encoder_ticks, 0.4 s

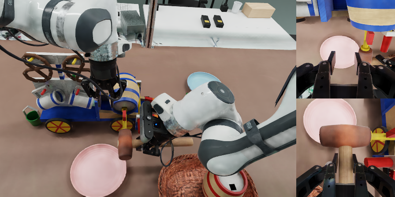R joints 63 22 7 -126 6 177 -27, 221 115 129, 11 46 -88, 99 -2 12, 30. L joints 9 -15 -48 -136 -18 118 -26, 316 232 234, -17 0 -98, -1 -100 0, 34. Camera -107 182 745, 65 -14 -75, -9 -99 10
2765,2302,2131,619,2121,4060,1740,30,2153,1878,1501,500,1838,3386,1757,34

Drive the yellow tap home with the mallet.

2793,2288,2116,598,2122,4072,1760,0,2121,1745,1570,469,1785,3307,1920,28
